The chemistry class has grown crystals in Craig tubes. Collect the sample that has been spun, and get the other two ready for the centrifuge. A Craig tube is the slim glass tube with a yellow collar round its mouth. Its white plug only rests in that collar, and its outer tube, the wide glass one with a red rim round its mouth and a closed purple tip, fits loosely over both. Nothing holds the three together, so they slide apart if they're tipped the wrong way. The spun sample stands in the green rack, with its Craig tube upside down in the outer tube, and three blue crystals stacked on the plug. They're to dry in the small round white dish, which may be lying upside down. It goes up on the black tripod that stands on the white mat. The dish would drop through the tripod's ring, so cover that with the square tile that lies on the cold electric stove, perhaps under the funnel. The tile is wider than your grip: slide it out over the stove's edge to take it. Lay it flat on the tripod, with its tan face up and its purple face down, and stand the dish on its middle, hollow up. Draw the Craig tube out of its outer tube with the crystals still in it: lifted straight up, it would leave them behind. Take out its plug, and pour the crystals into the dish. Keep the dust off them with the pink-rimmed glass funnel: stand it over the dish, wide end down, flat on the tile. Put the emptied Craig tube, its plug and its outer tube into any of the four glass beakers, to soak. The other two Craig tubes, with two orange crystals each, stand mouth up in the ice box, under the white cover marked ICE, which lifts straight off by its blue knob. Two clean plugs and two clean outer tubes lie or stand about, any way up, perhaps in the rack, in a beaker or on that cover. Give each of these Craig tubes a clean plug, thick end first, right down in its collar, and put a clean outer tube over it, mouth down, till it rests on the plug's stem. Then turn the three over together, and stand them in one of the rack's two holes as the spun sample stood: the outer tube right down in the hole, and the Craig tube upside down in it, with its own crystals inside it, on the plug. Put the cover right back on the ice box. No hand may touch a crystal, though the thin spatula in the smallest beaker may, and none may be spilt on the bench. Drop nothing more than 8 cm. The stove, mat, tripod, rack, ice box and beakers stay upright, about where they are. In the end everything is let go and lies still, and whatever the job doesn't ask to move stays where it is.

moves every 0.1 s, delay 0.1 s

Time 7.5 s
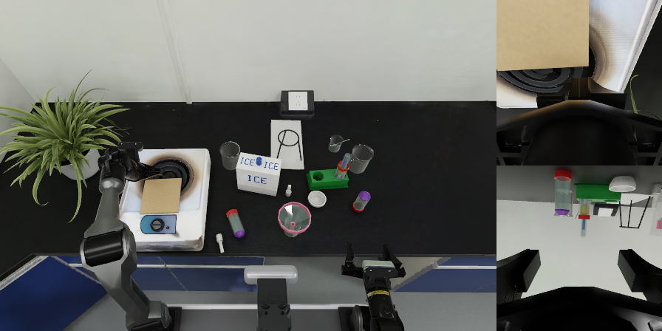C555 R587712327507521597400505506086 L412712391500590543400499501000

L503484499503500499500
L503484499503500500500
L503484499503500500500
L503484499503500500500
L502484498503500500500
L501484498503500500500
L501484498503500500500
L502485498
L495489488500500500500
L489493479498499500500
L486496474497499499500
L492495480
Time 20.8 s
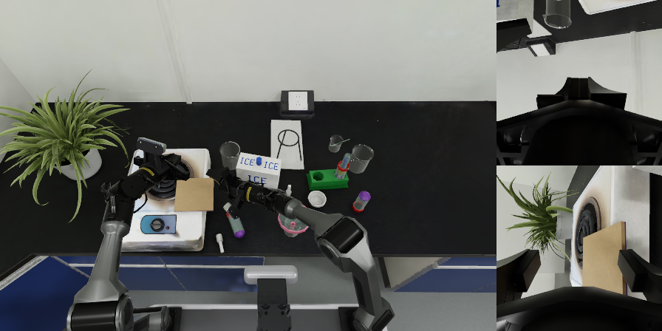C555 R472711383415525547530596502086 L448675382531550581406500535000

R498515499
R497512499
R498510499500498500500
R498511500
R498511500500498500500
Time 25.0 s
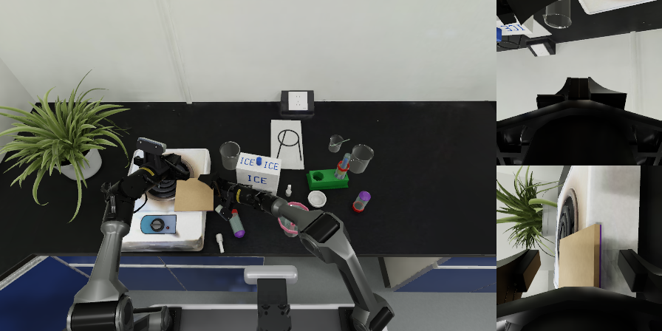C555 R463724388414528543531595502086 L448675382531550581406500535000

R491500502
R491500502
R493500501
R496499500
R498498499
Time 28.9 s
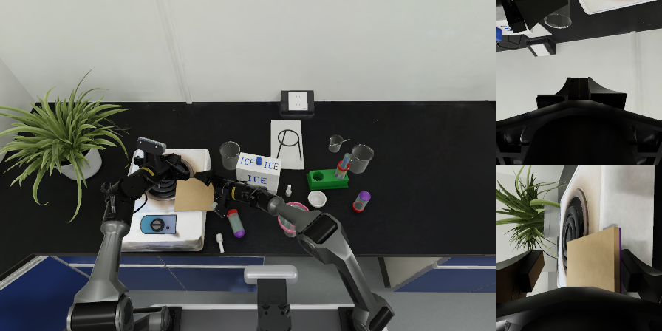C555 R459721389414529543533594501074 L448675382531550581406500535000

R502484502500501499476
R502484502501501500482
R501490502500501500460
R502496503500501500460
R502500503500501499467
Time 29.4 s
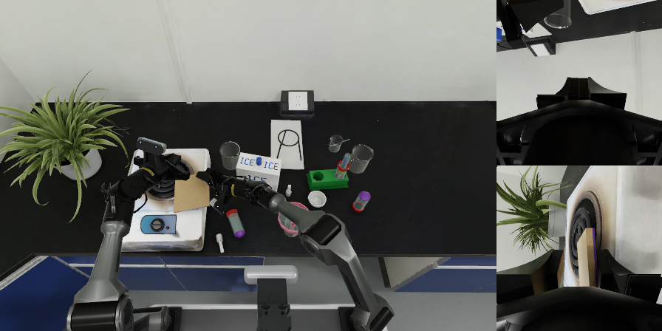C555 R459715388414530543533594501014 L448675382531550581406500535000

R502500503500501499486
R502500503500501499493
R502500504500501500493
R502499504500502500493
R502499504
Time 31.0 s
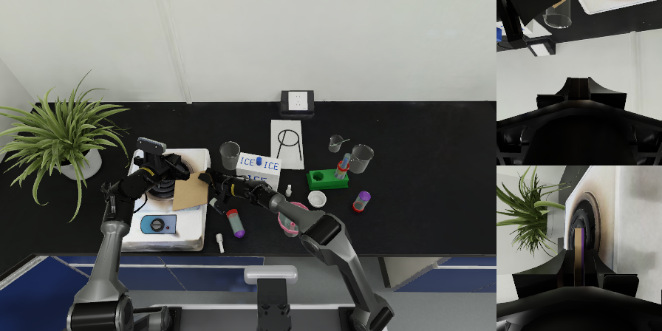C555 R460715389415530543534594501008 L448675382531550581406500535000

hold
R502491502
R503482504500502499493
R510470507501506499493
R516463510502509498493
R535461516503515497493
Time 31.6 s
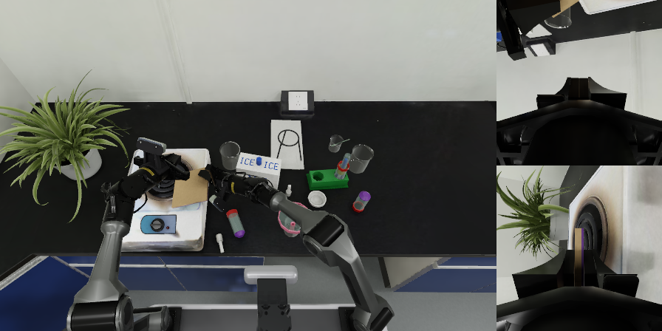C555 R461709390417531546535594501008 L448675382531550581406500535000

R552465522504519496493
R566473529504522495493
R574482534503522495493
R577491538501521495493
R577497539500519496493
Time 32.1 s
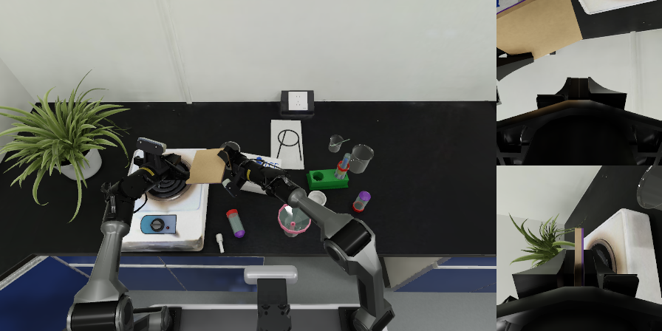C555 R482692398430528566536593498008 L448675382531550581406500535000

R575503541500517498493
R573507542499515498493
R570510543499512500493
R567511542499510503493
R564514541500508506493
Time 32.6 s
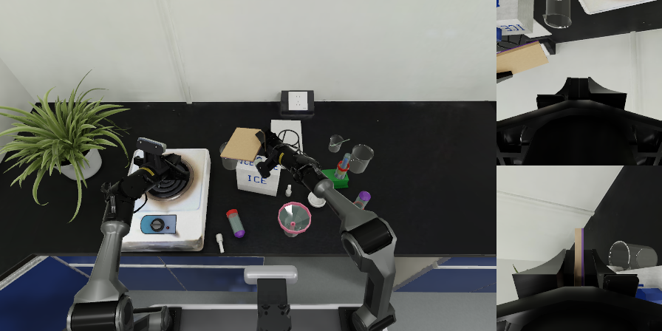C555 R513688415447527580534594491008 L448675382531550581406500535000

R562519541501506507493
R562526539503506511493
R561529538505505514493
R556532533508508517493
R551537529510509520493
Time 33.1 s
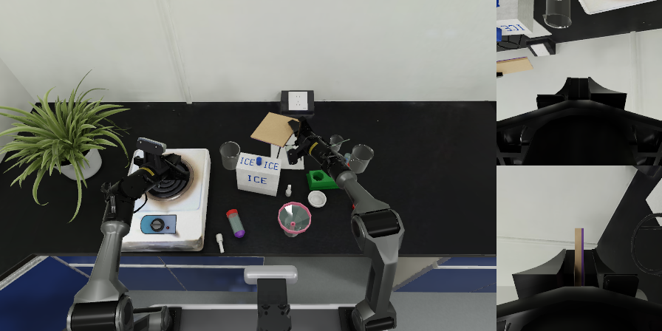C555 R541693430454515587519598493008 L448675382531550581406500535000

R533537518509508517493
R519534510507506513493
R505520503505502507493
R498507499505499504493
R495500498504498502493
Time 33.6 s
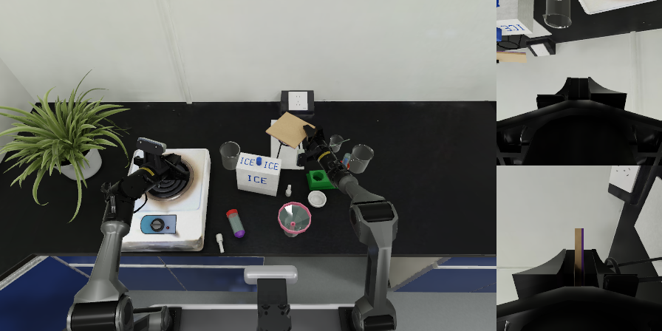C555 R553706437464503593502600498008 L448675382531550581406500535000

R494499497504497502493
R494500497503497502493
R494501497503497501493
R494501497503497501493
R494501497503497501493
R494501497503497502493
R494501497503497502493
R495501497502497501493
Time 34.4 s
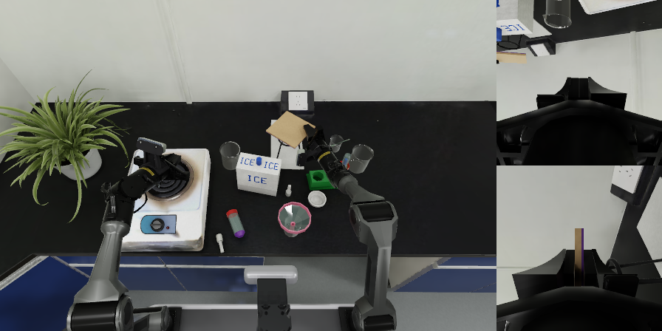C555 R553706437464501593501600499008 L448675382531550581406500535000

R495502497502498501493
R495502497
R495502498502498501493
R495501498502498501493
R495501498502498501493
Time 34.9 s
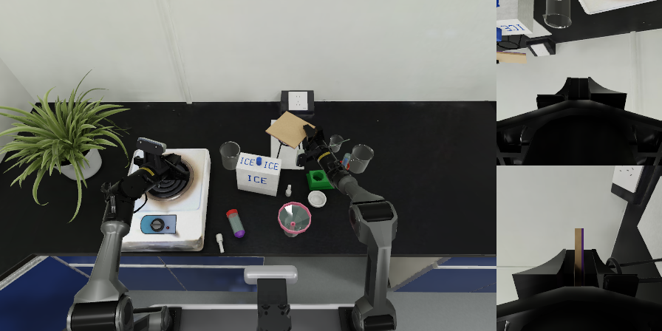C555 R553706437463501593501600499008 L448675382531550581406500535000

R496501498502498501493
R496501498502498501493
R496501498502498501493
R495501498502497501493
R496501498502498501493
R496501498
R496501498
R497502498
R497501498
R497501498
R497501499
R497501499
R497501499
R497501499
R497501499
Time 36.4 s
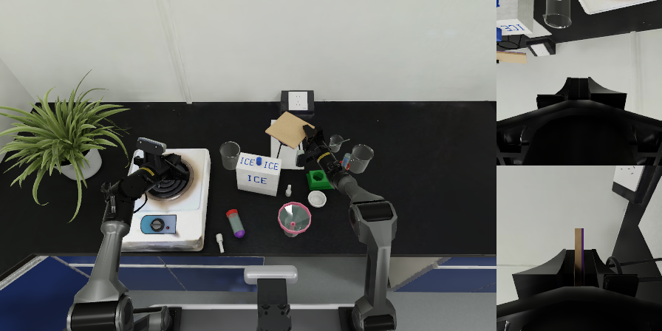C555 R553706437463500593501600500008 L448675382531550581406500535000

R498500499
R498500499
hold
hold
hold
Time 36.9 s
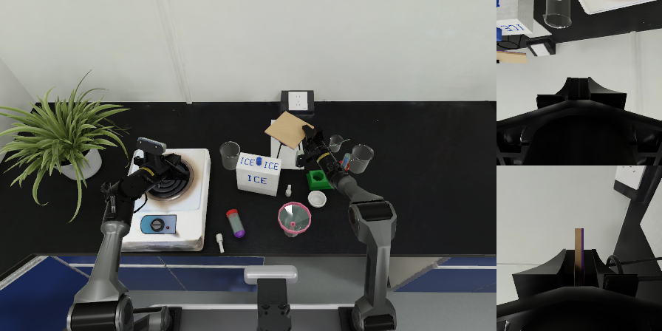C555 R552706437462499593500600501008 L448675382531550581406500535000

hold
R500509497498499500493
R500515495
R500519495497500500493
R500518497
R500514499
R500510500
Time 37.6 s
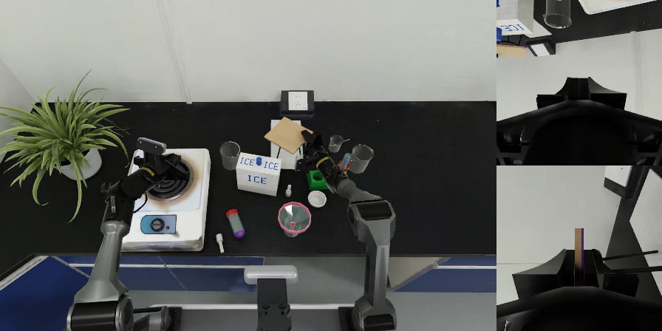C555 R552712435462502592501600498008 L448675382531550581406500535000

R501508500
R501508500
R501508500
R501508500
R501505500
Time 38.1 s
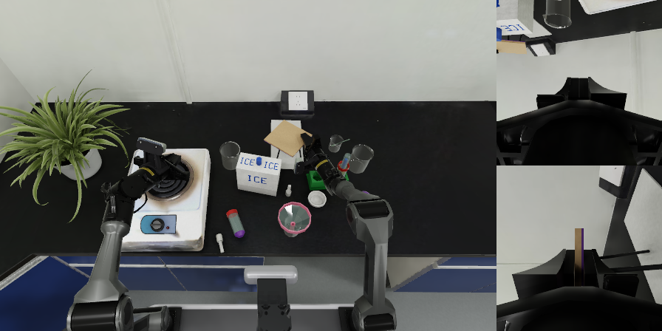C555 R552716435462501592500600499008 L448675382531550581406500535000

R501503500
R501502500
R501502500
R501502500
R501502500
R501502500
R501502500
R500502500
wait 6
R500502500499500500523
R500503500499500499523
R500503500499500499516
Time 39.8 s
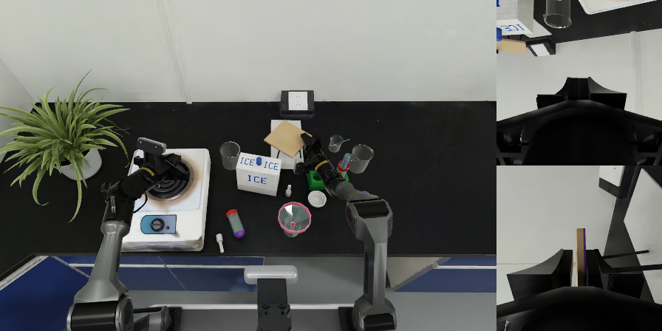C555 R552716435462501592500600499028 L448675382531550581406500535000

R501502499
R502499497499500500515
R503496494499500500515
R508494483499500499507
R512492473
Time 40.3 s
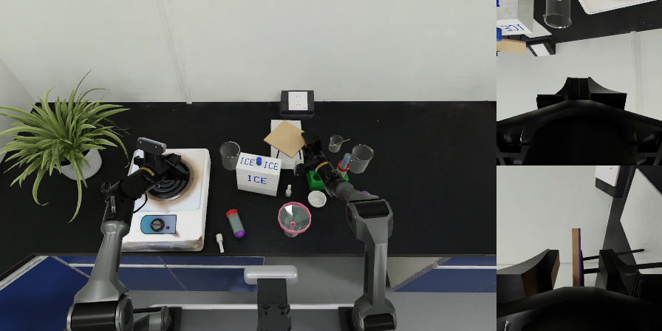C555 R552717433462503592500600497043 L448675382531550581406500535000

R518496462499499500500
R521500455499499500500
R518501460491499503500
R513500467484498506500
R509502473478498511540
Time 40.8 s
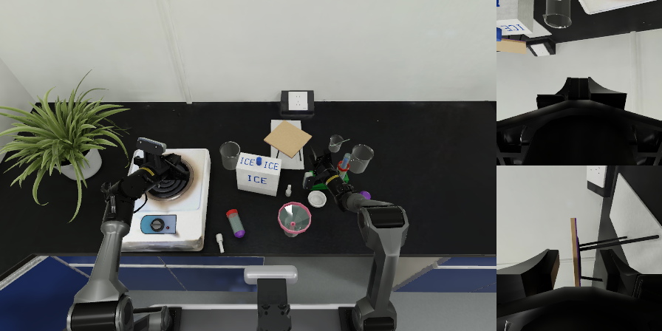C555 R559716417462510592496599488043 L448675382531550581406500535000

R509508474474499513540
R510518473472501515527
R511523472472501516507
R511528470472502517500
R512531469472503517500
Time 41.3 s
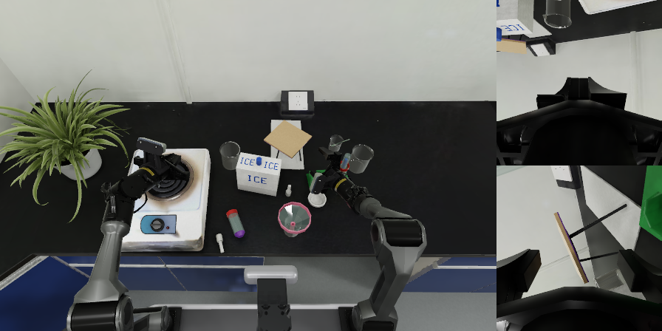C555 R562718405457529585475587458085 L448675382531550581406500535000

R513532470472504516500
R514533471472504516500
R514533472472506516500
R515533473472507516500
R513528476474508516500
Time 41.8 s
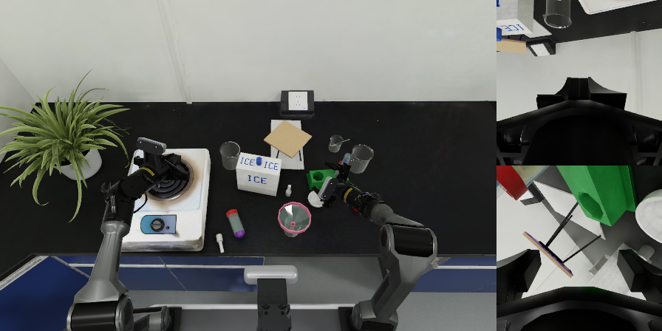C555 R565725395452543576456564437085 L448675382531550581406500535000

R511523478475510516500
R507517480477511517500
R505515481477513517500
R504514482478515516500
R503514483478516515500
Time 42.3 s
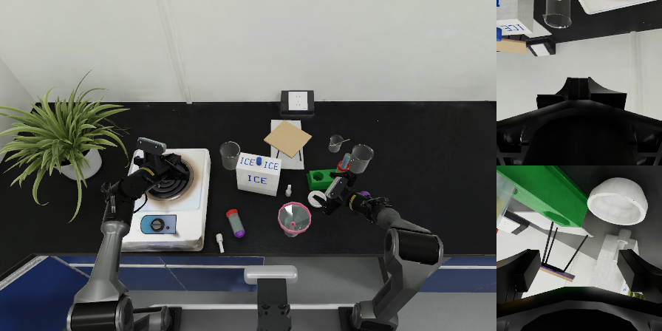C555 R566728387449551569437532430085 L448675382531550581406500535000

R502517485479518513500
R501521486479518512500
R500525491483515508500
R501527497487513506500
R504523500492509502500
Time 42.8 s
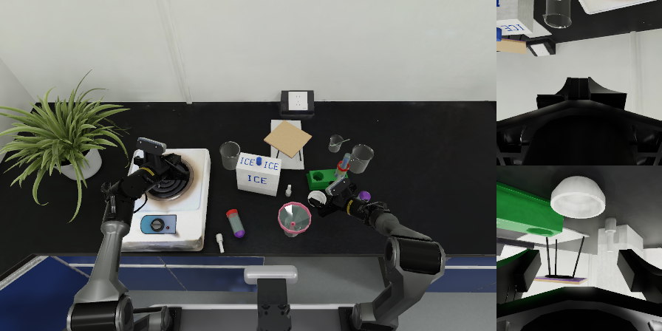C555 R563729381450555568421503439085 L448675382531550581406500535000

R506521500493507500500
R507522499494504498500
R508522498494503497500
R507522498494503497500
R507522498493503497500
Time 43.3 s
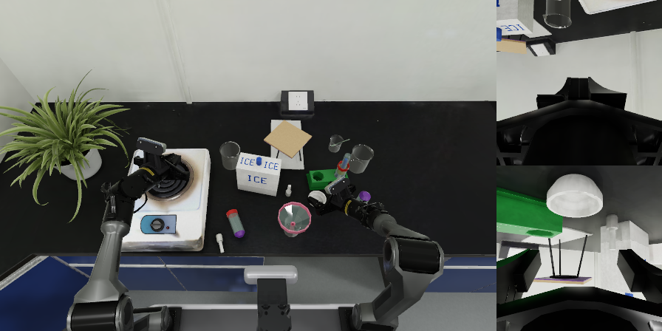C555 R563729382451554569419501442085 L448675382531550581406500535000

R507522498493503497500
R507522498493503497500
R507521498494503497500
R507521498494503497500
R507521498494503498500
R507521498494503498500
R507521498494503497500
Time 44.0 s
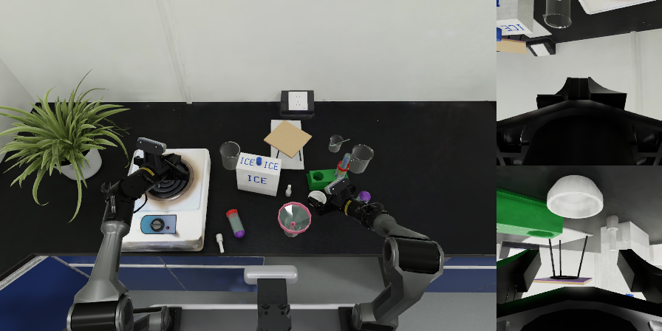C555 R563729382452554569418501442085 L448675382531550581406500535000

R507521498494503497500
R507521498494502497500
R507521498494502497500
R507521498494503497500
R507521498494503497500
R507521498494503497500
R507521498494502497500
R507521497494502497500
R507521498494503497500
R507521498494502497500
R507521497494502497500
R507521498494503497500
R507521498494502497500
R507521497494502497500
R507521498494503497500
R507521498494503497500
R507521497494502497500
R507541497492502496500
R506560497490503496500
R504568498489503495500
R502563498490502496500
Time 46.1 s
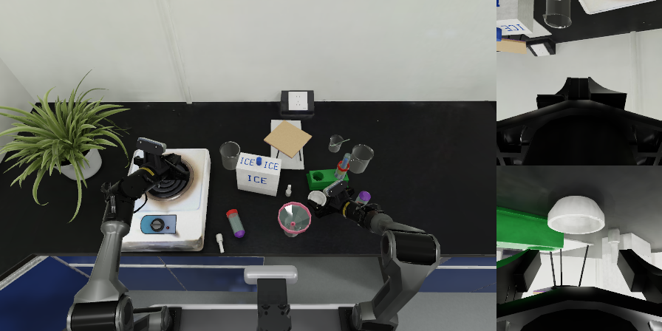C555 R564739382454558567418500443085 L448675382531550581406500535000

R500551499493501497500
R499542499495500497500
R500529499496500498500
R501524497495500498500
R502524494493500497500
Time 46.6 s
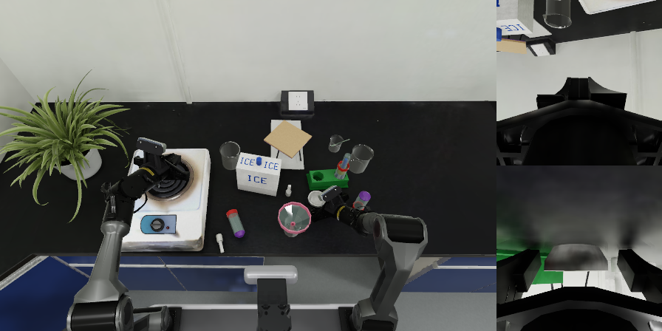C555 R563747384454558567417500444085 L448675382531550581406500535000

R503524492493500497500
R503524492493500497500
R503524492493500497500
R503524492492500497500
R503524492492500497500
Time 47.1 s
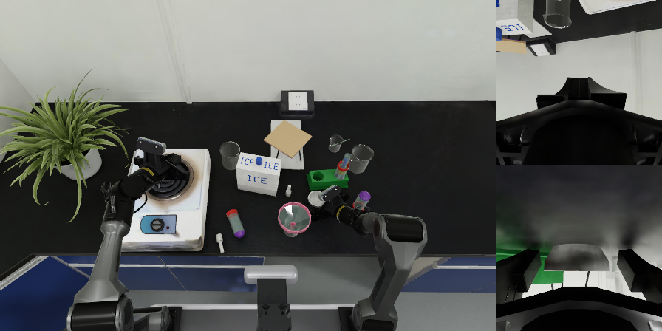C555 R562747384454558568417500444085 L448675382531550581406500535000

R503524492492500497500
R503524492493500497500
R503524492493500497500
R503524492492500497500
R503524491492500497500
R503524491492500497500
R503524492492499497500
R503524492492500497500
R503524492493500497500
R503524491493500497500
R503524491492500497500
R503524491492500497500
R503524491492500497500
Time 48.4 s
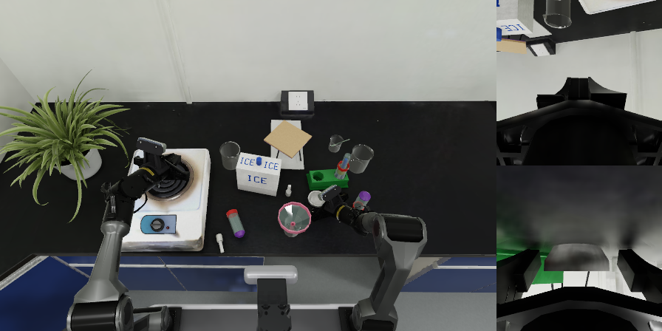C555 R562747384454558568417500444085 L448675382531550581406500535000

R503524491492500497500
R504524491492500497500
R503524491492500497500
R503524491492500497500
R503524491492500497460
R503524491492500497460
R504524491492500497460
R503523491493500497460
R503522491493500497460
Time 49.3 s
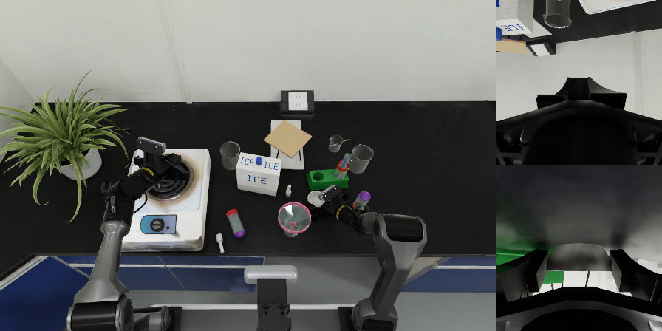C555 R562747385454558568417500444066 L448675382531550581406500535000

R504522491493500497460
R503522491493500497490
R503522491493500497490
R503522491493500497490
R503522491493500497490
R503522491493500497490
R504522491493500497490
R503522491493500497490
R503522491493500497490
R504512492493500497490 L509499496504501506540
R504502494494501497490 L518498492509501512540
R506489495494502497490 L525497488514502515540
R508475497495503497490 L526496486516503516522
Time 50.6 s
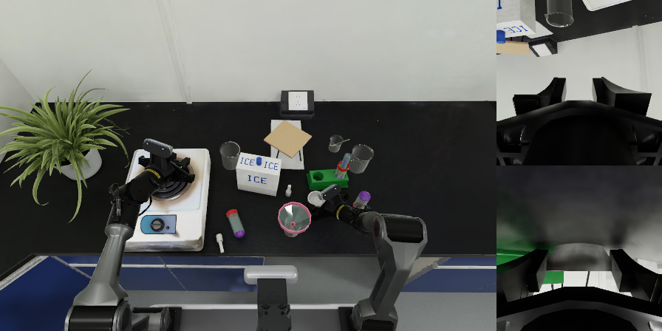C555 R563747384455560566417499444066 L453675381529547583408492537037

R509466508503499495490 L532495484520507516508
R510460520511495494490 L537494482523510515500
R508450535518498493490 L541494479525513513500
R505442544521502493490 L543492477526515511500
R495434549519510497490 L543491476526516510500
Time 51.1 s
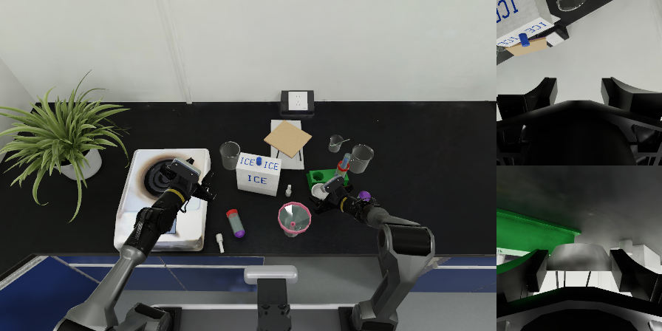C555 R565736389458559569418508443066 L469676372535532588417466545052

R489430551516516501490 L543490476527517509500
R480430551511521506490 L542491475527518509500
R476431551508522509490 L543491474527519509500
R470440553503522508490 L540492474525520508500
R465450554499520506490 L537493475524520508500
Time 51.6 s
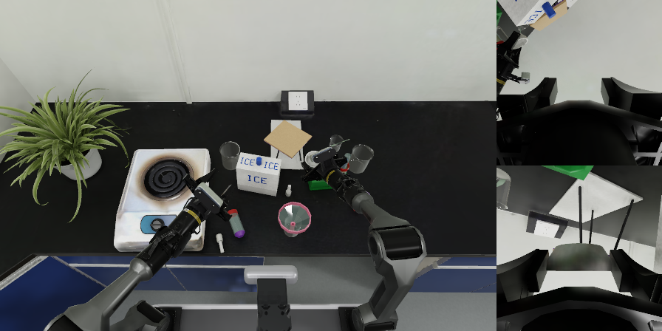C555 R557713410474546585408514464066 L486675362553510584433443548052

R462463551495518504490 L534497477521521509500
R462468547494517503490 L533500478518521509500
R470473535494513504490 L528501480515520509500
R477476526494510505490 L523502483513518508500
R487480516496506504490 L519502485512518508500
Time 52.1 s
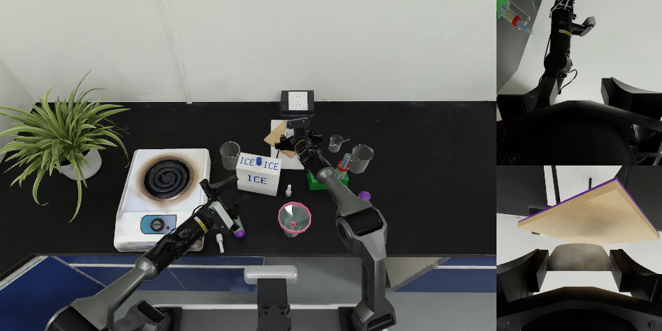C555 R541708430491555583401504486066 L498673354573498568454424546052

R494482510498503502490 L518501486511518508500
R499479505 L519499485512520509500
R502473503505500499490 L520497485513521510500
R503468502507499499490 L520498484514522511500
R503465502508499499490 L520499484514522511500
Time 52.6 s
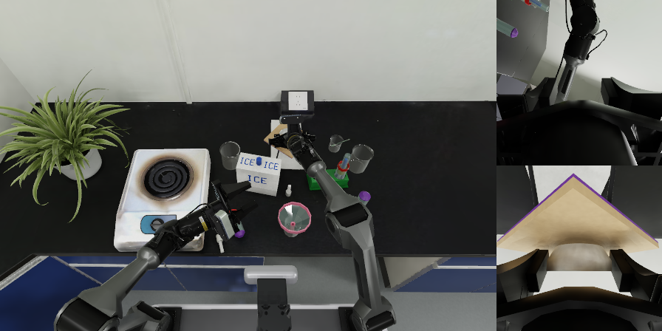C555 R537713433493563577400499492066 L506672348590498543480410538052

R503465502508499499490 L518500484513522511500
R502465502508499499490 L517501485513522511500
R503465502508499499490 L510502492507514507500
R503464502508499499490 L503503499502506503500
R503464502508499499490 L499503504
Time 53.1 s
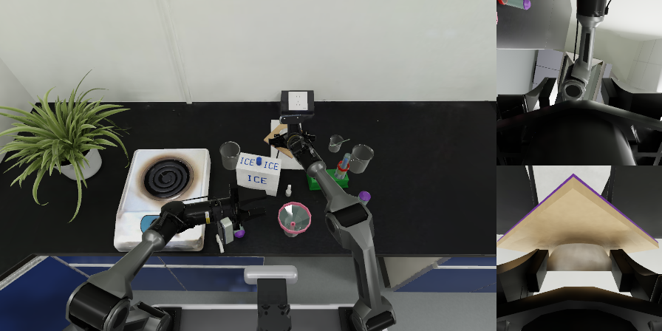C555 R537713433493563577400499492066 L513672341598505517501403523052

R502465502508499499490 L498502507496498499500
R503465502508499499490 L498501509496497499500
R503465502508499499490 L498501509496497499500
R502465502508499499490 L497501509496497499500
R502464502508499499490 L497501509496496499500
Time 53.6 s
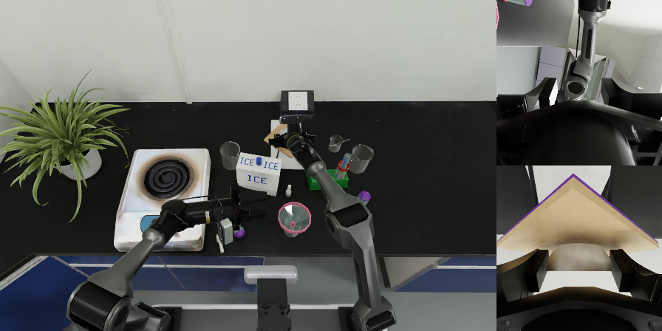C555 R537713433493563577400499492066 L513672340599506515503402522052

R503464502508499499490 L497501509496496498500
R503465502508499499490 L498501509495496498500
R503465502508499499490 L498501509496496498500
R503465502508499499490 L497501509496496498500
R503465502507499499490 L497501509496496498500
R503465502508499499490 L497501509496496498500
R503468501507499498490 L497501509496496498500
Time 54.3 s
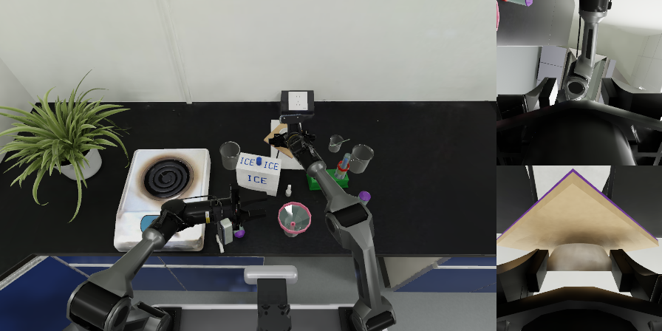C555 R537712433493563578400499491066 L513672340599506515503402522052

R503471501506499499490 L497501509496496498500
R503471501506499499490 L498501509496496498500
R503471501506499498490 L498501509496496498500
R503471501506500499490 L497501509496496498500
R503472500506500499490 L497501509496496498500
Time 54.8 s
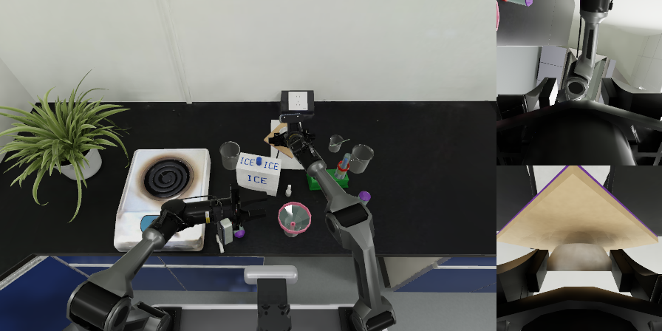C555 R537711434493562578400499491066 L513672340599506515503402522052

R503473500506500499490 L497501509496496498500
R503473500506500499490 L497501509496496498500
R503473500506499499490 L497502509496496498500
R503473500506499499490 L498501509496496498500
R503473500506500499490 L498502508496497499500
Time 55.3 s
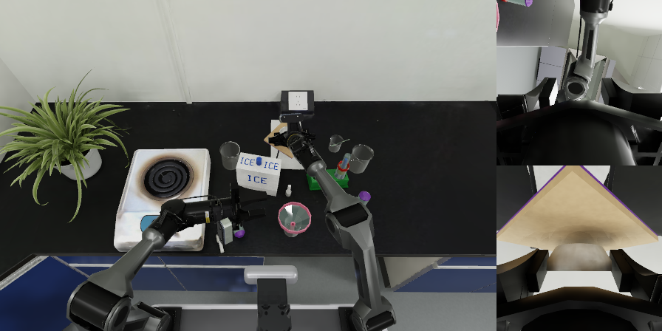C555 R537711434493562578400499491066 L513672341599506516503402522052

R503473500506499499490 L498502507496497499500
R503474500506499499490 L498501507496497499500
R503474500506500499490 L498501507496497499500
R503473500506500499490 L498501507497497499500
R503474500506499499490 L498501507497497499500
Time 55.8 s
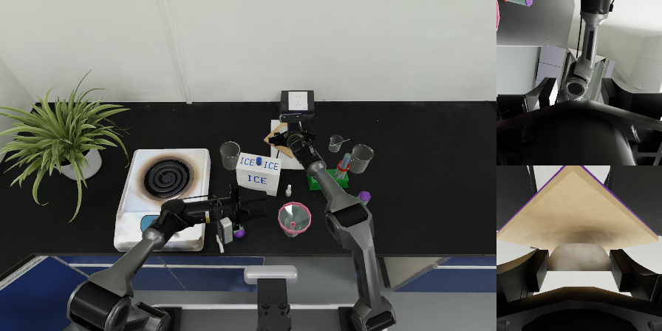C555 R537711434493562578400500491066 L513672341599506516503403523052

R503474500506499499490 L498501507497497499500
R503474500506499499490 L498501507497497499500
R503474500506499499490 L498501507497497499500
R503478500506499499490 L498501507497497499500
R504481501507500499490 L499501506497497499500
R504483501508500499490 L499501505498497499500
R504482501508500499490 L499501504
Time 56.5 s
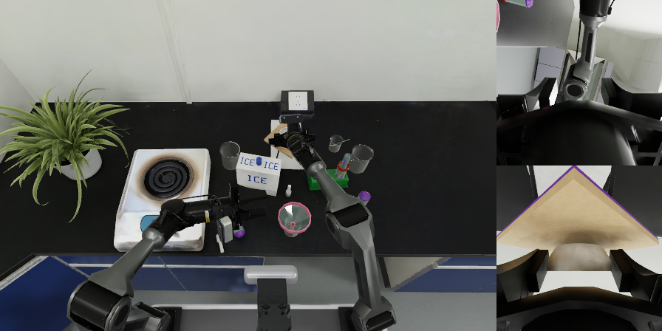C555 R537712434493562578400500491066 L512672342598506517502403525052

R503481501507499499490 L499501502
R502483501506499499490 L499502502
R502485501505499499490 L500502501
R503484500505499499490 L500502501
R503483500505500498490 L500502501
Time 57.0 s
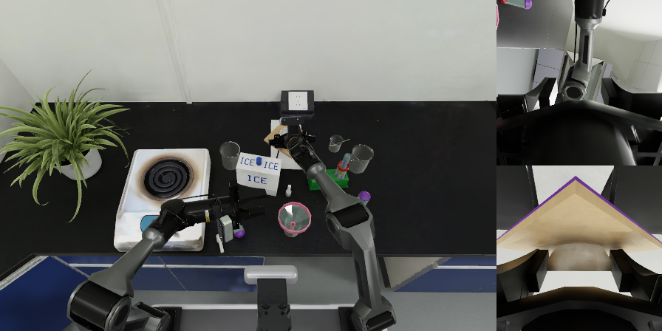C555 R537713434493559580400499492066 L512672342598506518501403525052

R504484500504500498490 L499502502
R504484500504500498490 L499502502
R504483499504499498490 L499502501
R504484499504499498490 L500502500
R504484500504499498490 L500502500
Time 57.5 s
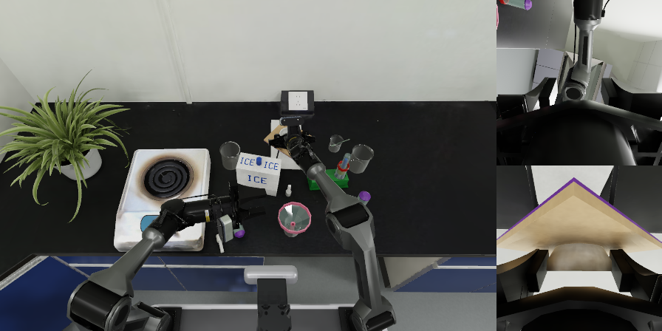C555 R537713434493559581400499492066 L512672342598506518501403525052

R504484500503500498490 L500502501
R504483500503500498490 L499502501
R504483500503500498490 L499502501
R504483500503500498490 L500502500
R504483500503500498490 L500502500
R504483500503500498490 L500502500
R504483500503500498490 L499502500
R504484500503500498490 L499502500
R502485500504499499490 L500502500
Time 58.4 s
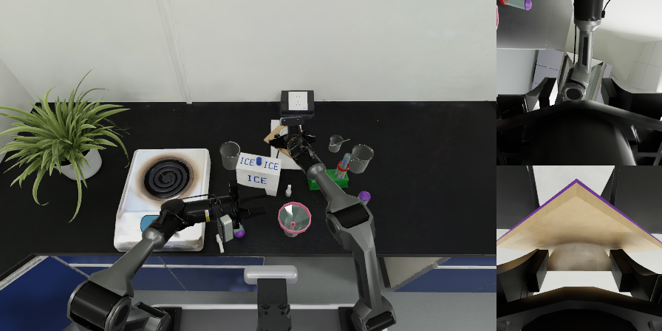C555 R538713434494559581400500492066 L512672342598506518501403525052

R501487501503499499490 L500502500
R501490501 L500502500
R501492501 L499502501
R501492501 L499502501
R501492501 L500502500
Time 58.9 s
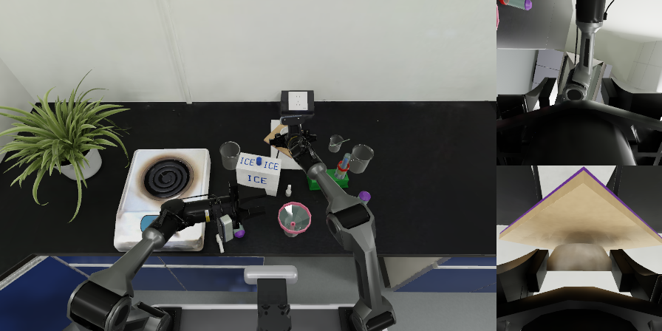C555 R538711434494558581400502491066 L512672342598506518501403525052

R501492501 L500502500
R501492501 L500502500
R500494501 L499502500
R500496501 L500502500
R500497501 L500502500
